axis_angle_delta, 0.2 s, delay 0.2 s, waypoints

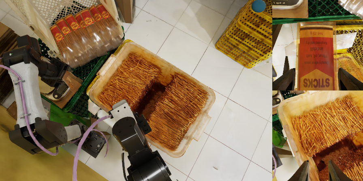R 182 73 340, 40 53 -74, 86 -49 12, 24. L 192 397 212, 23 -16 -96, 97 3 23, 53. Camera 151 14 925, 20 13 -97, 53 -85 -1

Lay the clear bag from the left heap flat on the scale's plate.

right position: -0.2 -0.4 -0.3; rotation: -0.24 0.51 0.82 0.5; gripper: 2.5
left position: -3.8 1.3 -4.2; rotation: -0.75 0.39 -0.54 12.5; gripper: 4.8
